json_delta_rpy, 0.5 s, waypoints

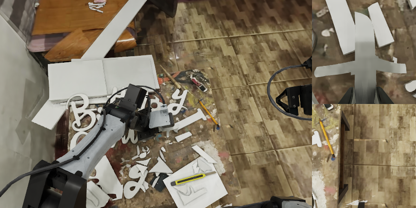R 277 -352 312, 48 1 -88, 0 -100 -1, 98. L 336 0 76, -1 -59 -80, -100 3 -1, 18. Camera 91 54 800, 43 -7 -90, -17 -99 0

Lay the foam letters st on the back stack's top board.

{"right": {"position": {"x": 0.1, "y": 0.0, "z": 0.2}, "rotation": {"roll": 0.0, "pitch": -0.1, "yaw": 0.0}}, "left": {"position": {"x": 133.4, "y": 143.7, "z": 26.0}, "rotation": {"roll": -3.0, "pitch": 0.0, "yaw": 37.6}, "grip": 0.14}}
